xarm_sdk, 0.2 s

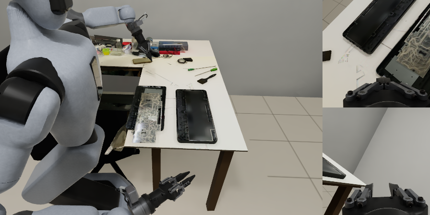R 427 -170 98, 85 51 9, 42 -77 48, 34. L 290 588 196, 45 -29 -85, -79 -58 -22, 0. Camera 300 -619 775, 3 78 -62, 100 -4 0
right.set_servo_cartesian([427.3, -169.9, 97.6, 79.1, -60.8, 130.7])
right.set_gripper_position(325)
left.set_servo_cartesian([289.7, 587.8, 195.8, -165.3, -29.1, -61.1])
left.set_gripper_position(0)

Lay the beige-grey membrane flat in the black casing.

right.set_servo_cartesian([401.0, -163.3, 82.9, 78.0, -53.4, 136.9])
right.set_gripper_position(316)
left.set_servo_cartesian([287.8, 590.6, 174.8, -164.6, -23.0, -66.0])
